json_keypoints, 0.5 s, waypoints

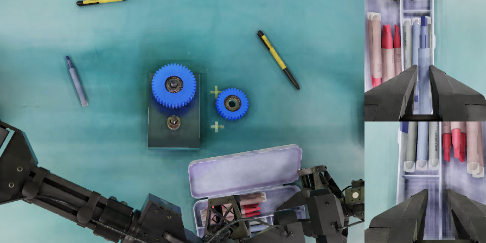R -173 -204 16, -13 67 -73, 98 19 -1, 16. L -213 -115 79, 6 -40 -91, -99 -15 0, 10. Camera -160 5 804, 21 -2 -98, 0 -100 2
{"right": {"points": [-157.8, -283.7, 104.3, -191.2, -207.0, 16.4, -155.6, -200.3, 16.2]}, "left": {"points": [-219.8, -66.9, 188.4, -227.6, -117.6, 78.9, -198.0, -113.1, 78.8]}}

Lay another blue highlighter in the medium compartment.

{"right": {"points": [-155.8, -283.9, 102.1, -188.2, -207.9, 13.3, -152.8, -201.6, 13.1]}, "left": {"points": [-218.6, -65.1, 155.8, -220.6, -114.3, 45.9, -200.8, -111.2, 46.0]}}
